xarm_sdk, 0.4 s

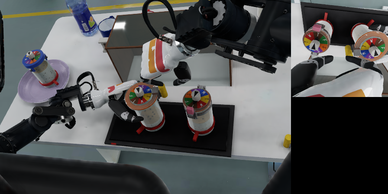R 386 -46 196, 17 1 -99, -8 100 0, 24, tips -8 109 204, -9 157 208, -16 119 145, -37 124 145, -55 128 144. L 389 37 86, -50 -83 -23, 85 -52 1, 65, tips -16 103 185, -14 193 188, 1 134 131, 21 141 129, 39 150 128. Camera -16 -215 715, 54 32 -77, 21 -95 -25
right.set_servo_cartesian([385.6, -45.8, 196.1, -179.9, 9.7, -175.5])
right.set_gripper_position(194)
right.move_thumb(-7.7, 108.9, 203.7)
right.move_index(-8.9, 156.6, 207.7)
right.move_middle(-16.1, 119.1, 144.7)
right.move_ring(-36.6, 123.6, 145.0)
right.move_little(-55.0, 128.3, 144.3)
left.set_servo_cartesian([389.2, 37.1, 85.8, 178.2, 76.6, 56.9])
left.set_gripper_position(581)
left.move_thumb(-16.3, 103.1, 185.4)
left.move_index(-13.6, 193.2, 188.1)
left.move_middle(1.2, 134.1, 131.1)
left.move_ring(20.7, 140.9, 129.2)
left.move_little(38.6, 149.9, 128.3)

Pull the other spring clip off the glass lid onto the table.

right.set_servo_cartesian([389.4, -21.4, 198.4, -180.0, 9.9, -169.3])
right.set_gripper_position(255)
right.move_thumb(-7.7, 109.7, 203.6)
right.move_index(-8.8, 155.8, 207.3)
left.set_servo_cartesian([388.2, 37.3, 82.6, 179.7, 76.3, 58.5])
left.set_gripper_position(171)
left.move_thumb(-16.1, 102.9, 185.4)
left.move_index(-13.5, 192.8, 188.1)
